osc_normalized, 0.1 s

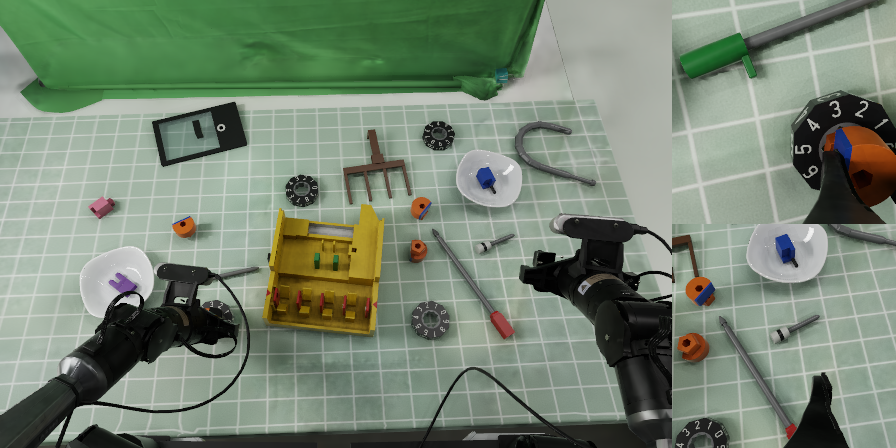R 261 -324 202, 63 -7 -77, -8 -100 3, 53. L 211 206 56, 32 -15 -94, -16 -98 10, 29. Camera -1 -1 860, 44 0 -90, 0 -100 0

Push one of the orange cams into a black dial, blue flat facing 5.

[0.000, 0.000, 0.000, 0.000, 0.000, 0.000, -0.06, 0.001, 0.001, -0.011, 0.000, 0.000, 0.000, 1.00]
